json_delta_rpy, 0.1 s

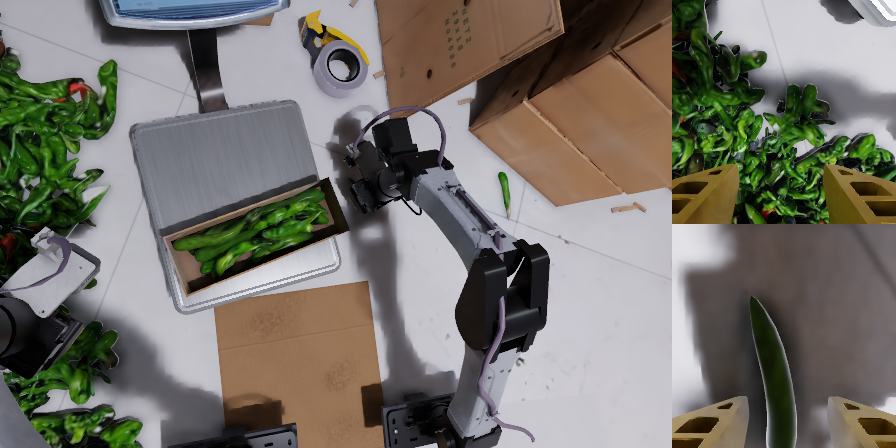R 452 -122 21, 2 1 -100, 45 -89 1, 38. L 279 398 269, 0 1 -100, -62 -78 0, 43. Camera 314 177 851, 9 -26 -96, -9 -96 25

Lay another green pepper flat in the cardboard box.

{"right": {"position": {"x": 0.5, "y": 0.1, "z": 0.6}, "rotation": {"roll": -0.3, "pitch": -0.2, "yaw": -0.1}, "grip": 0.31}}
